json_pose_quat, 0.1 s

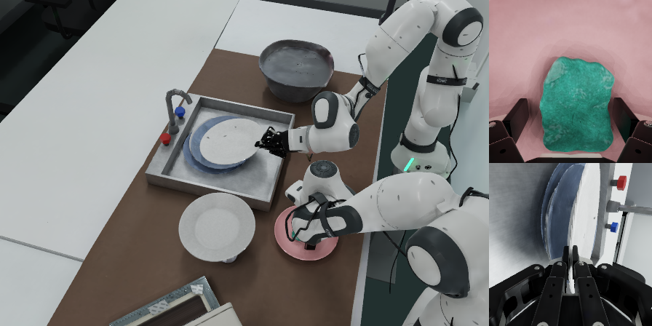R 534 -131 118, 85 -10 -52, 52 -2 86, 6. L 309 103 7, 1 0 -100, 27 -96 0, 82. Camera 301 799 1192, 19 -60 -77, -96 -29 0
{"right": {"position": [0.534, -0.131, 0.118], "rotation": [0.375, 0.639, 0.592, 0.318], "gripper": 0.006}, "left": {"position": [0.309, 0.103, 0.007], "rotation": [0.000, -0.991, -0.135, -0.003], "gripper": 0.082}}

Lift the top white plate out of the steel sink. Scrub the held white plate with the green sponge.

{"right": {"position": [0.536, -0.129, 0.118], "rotation": [0.373, 0.640, 0.592, 0.318], "gripper": 0.000}, "left": {"position": [0.311, 0.099, 0.002], "rotation": [-0.001, -0.991, -0.135, 0.003]}}
